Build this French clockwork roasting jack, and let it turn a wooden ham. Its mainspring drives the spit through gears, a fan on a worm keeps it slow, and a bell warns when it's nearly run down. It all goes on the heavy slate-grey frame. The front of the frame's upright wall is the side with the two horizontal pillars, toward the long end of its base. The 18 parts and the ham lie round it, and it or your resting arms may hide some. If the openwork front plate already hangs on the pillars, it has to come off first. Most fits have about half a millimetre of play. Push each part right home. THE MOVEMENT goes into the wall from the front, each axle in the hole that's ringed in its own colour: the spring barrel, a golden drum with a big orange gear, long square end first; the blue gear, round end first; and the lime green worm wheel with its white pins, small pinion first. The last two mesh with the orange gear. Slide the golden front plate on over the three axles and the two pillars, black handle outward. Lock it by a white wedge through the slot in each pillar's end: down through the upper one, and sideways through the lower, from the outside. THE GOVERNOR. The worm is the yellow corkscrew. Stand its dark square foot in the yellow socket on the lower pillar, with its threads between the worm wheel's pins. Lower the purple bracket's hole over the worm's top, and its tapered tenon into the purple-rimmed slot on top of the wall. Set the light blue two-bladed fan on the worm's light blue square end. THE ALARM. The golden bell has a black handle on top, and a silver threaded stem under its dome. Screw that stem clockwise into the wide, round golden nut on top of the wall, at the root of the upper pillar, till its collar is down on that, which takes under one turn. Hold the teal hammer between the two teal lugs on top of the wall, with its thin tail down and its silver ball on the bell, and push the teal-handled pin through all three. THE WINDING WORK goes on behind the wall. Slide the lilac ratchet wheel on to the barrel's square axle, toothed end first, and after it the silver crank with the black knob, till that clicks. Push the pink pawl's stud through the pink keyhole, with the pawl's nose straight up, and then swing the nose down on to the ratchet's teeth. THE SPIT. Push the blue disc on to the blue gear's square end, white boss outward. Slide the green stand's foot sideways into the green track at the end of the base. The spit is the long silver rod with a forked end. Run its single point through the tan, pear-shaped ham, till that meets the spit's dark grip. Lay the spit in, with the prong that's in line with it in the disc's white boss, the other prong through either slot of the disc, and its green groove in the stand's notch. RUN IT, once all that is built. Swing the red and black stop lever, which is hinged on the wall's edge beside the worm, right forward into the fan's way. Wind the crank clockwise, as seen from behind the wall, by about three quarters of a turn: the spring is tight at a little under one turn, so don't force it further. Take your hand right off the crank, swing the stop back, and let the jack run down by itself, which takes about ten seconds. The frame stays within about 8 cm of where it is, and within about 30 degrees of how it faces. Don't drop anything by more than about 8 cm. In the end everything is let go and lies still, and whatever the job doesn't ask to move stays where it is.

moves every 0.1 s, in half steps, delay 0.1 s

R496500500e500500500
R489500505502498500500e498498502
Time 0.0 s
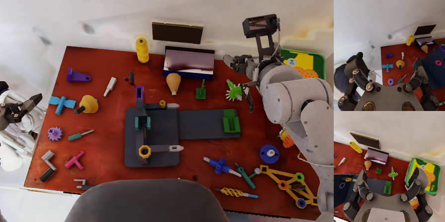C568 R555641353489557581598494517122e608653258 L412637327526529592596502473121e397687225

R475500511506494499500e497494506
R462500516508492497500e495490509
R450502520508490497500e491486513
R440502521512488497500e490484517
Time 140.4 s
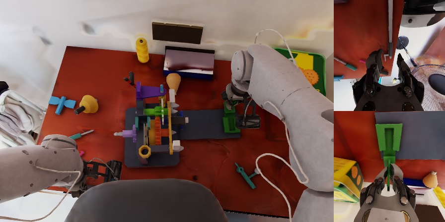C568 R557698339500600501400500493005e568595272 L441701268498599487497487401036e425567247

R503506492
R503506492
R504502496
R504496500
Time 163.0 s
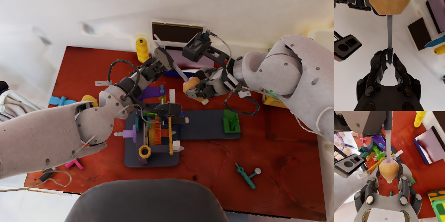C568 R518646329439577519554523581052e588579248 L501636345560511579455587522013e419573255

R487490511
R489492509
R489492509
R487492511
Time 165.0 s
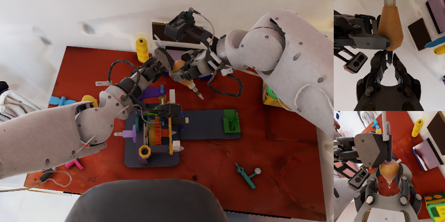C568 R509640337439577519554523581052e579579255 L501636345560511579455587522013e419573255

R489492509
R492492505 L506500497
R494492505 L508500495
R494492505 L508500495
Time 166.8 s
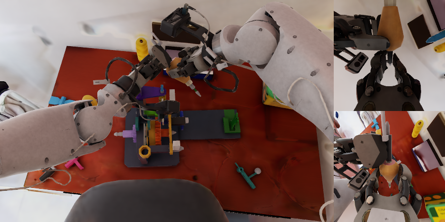C568 R507639339440578518554523581052e577580257 L499636346558511581455587521013e419573255

R490488505 L513502489
R490488505 L513502489
R490488505 L508502495500502500490
R490488505 L502500500
R492488505 L502500500500500500518
R492488505 L502500498500500500518
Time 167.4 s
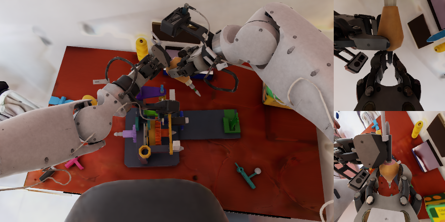C568 R507639339439577518554523581052e577580257 L499635347558511581455587521014e419573255

R492490503 L495500489500502500515
R494492501 L486498479
R502500498500500500490 L468486467
R510510497498500496490 L455472459
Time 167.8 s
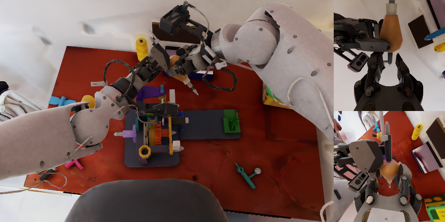C568 R506638339438576519553523581052e577580257 L498635344559511580455587522030e417572252

R510514497 L461470470
R508510497 L453490479495502509500
R508508499 L438510481488504517500
R506508499 L429520494488504519500e445504456
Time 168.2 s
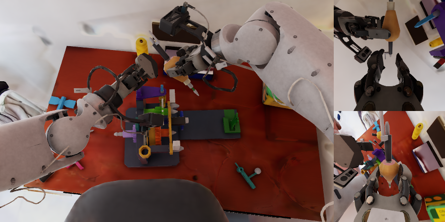C568 R506638339439577518553523581052e577580256 L489633337561517578451585520030e409570243

R506508501 L434536501486506522500e455510475
R506508501 L440538506488504517500
R506506499 L443534508488504517500
R504504500 L441542508486506522500
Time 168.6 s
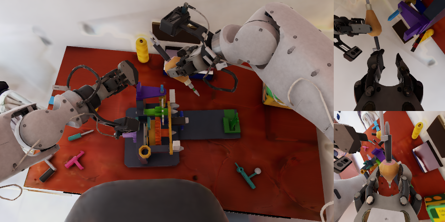C568 R506638339439577518554523581052e577580256 L477640335561533572440579514030e402570238

L443536510488506519500
R517516494501492492490 L441538508488506519505
R533532490502486484490 L438540507488506521505
R535534490502486484490 L443538508488504519500
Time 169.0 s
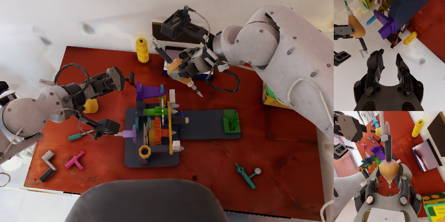C568 R509641338442580516551521583052e577580257 L466649335559549563430570511032e401570237

R537534490504486483490 L443540508486504520500
R543538487504484479490 L438546507486506522500e496508515
R541536487502484482490 L443542508488506521500e496510517
R539534488502484482490 L444542506488506519500
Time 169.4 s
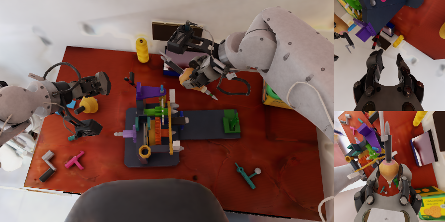C568 R517648336451586512544512589052e578580257 L455657335554564555420560509034e401571239

R541538486504484479490 L440546506486506522500
R537536486504486481490e522512502 L444544506486504520500
R536536484502484484490e526514503 L444542506486506520500
R534538484502482486490 L440546505486508522500
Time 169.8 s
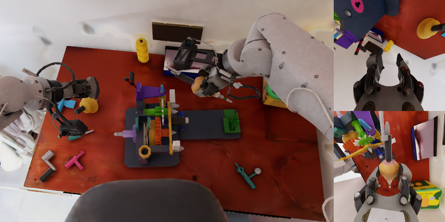C568 R526656333464593510535503594052e579581257 L444666335547576545413549508034e403573243

R533538484502484484490 L444544506488506521500
R532540482502484482490 L444544506486506522505
R534544482504482481490e522514502 L442546504484506522505
R530540483504482483490e526516503 L444544504486506520500
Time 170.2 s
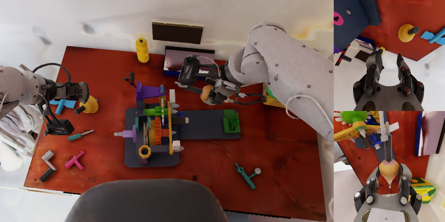C568 R533664331475596509523497597052e582583257 L433674335537587534407535510037e406575249

R524542479502482486490 L444544504488506521500
R524546477502482484490 L440548505486508524500
R524544477502482484490 L446544504486508522500e506528536
R524544479504482485490 L446544504486506520500e504532534
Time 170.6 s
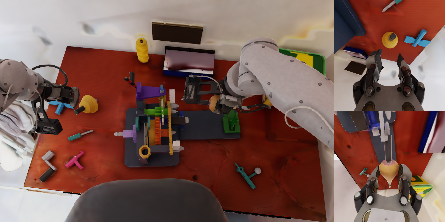C568 R539673327486599509509492599052e585585257 L422683335524594523403522513038e409579257

R528548479504482483490 L444546504486506520500
R524546477502484484490 L448544504488508519500
R512536485501490490490 L454538503490506517505
R501526492e509514507 L460532504492504515505
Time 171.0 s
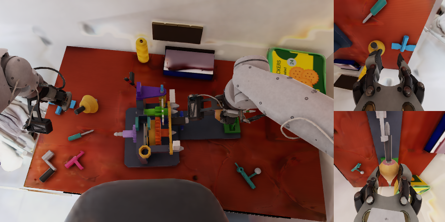C568 R544681324497599511496489599052e587586258 L411691336512599512402510516039e411585263

R500520496500498498490e509514507 L466526504491504513500
R498516496 L472522501493504511500
R498512496 L476516503495502509500
R498508498500498500490 L482514502497502506500
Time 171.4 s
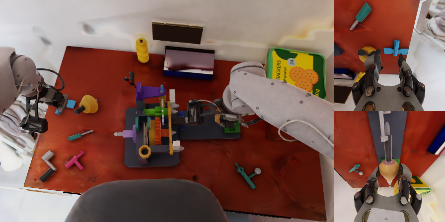C568 R545685323498599511495489599052e588588259 L405696336504600506402502519043e413589268

R496504498 L484510504498502504500
R496502498 L486510502498500504500
L486508502498500504500
L486508502496502504500
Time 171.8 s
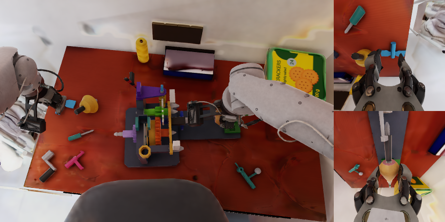C568 R545686322499599511494489599052e588589259 L403698336501600504402500520043e414591269

L486508502497502506500
L490506503
L494502503
L494500503
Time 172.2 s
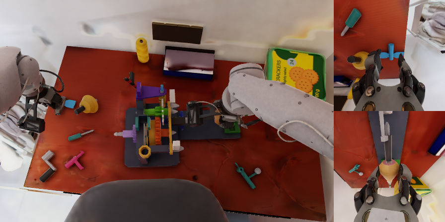C568 R545686322498599511494489599052e588589259 L401699336498600502402498522043e415593270

L496500502
L496500500
hold
hold
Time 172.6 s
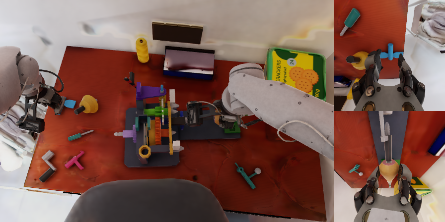C568 R544686322498599511494489599052e588589260 L401699336498600503402497522043e415593270

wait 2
R500502500
R498506498498500498490
R498508498
R498508498498502498490
R496504500
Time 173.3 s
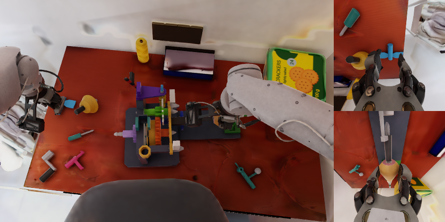C568 R544687322499599510494490599052e587589260 L401699336498600503402497522043e415593270

R496502500
R494500501
R490500501
R492502501500500502490
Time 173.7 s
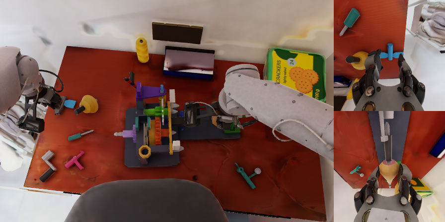C568 R543688322499600510495490599052e586589261 L401699336498600503402497522043e415593270

R494502501500500504490
R494502501
R494502501500500504490
R490502501
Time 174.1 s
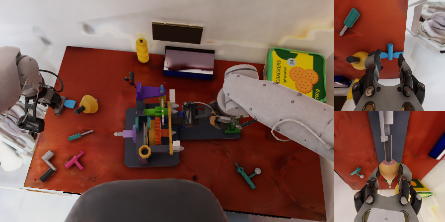C568 R541688322497599510495490599052e586589261 L401699336498600503402497522043e415593270

R488502499
R486502500498500502490
R488502499
R494506501499500508490
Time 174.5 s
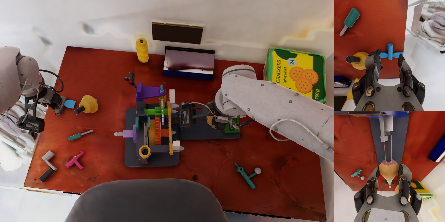C568 R539689322495599510495490599052e586590262 L401699336498600503402497521043e415593270

R496510500500500516490
R502510500500502514490
R498506496499500506490
R490502497
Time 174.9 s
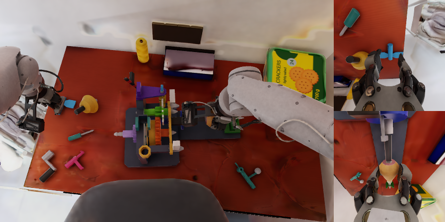C568 R538690322487599510496490599052e589592262 L401699336498600503402497521043e415593270

R484500500
R486500500
R492498501
R492498499
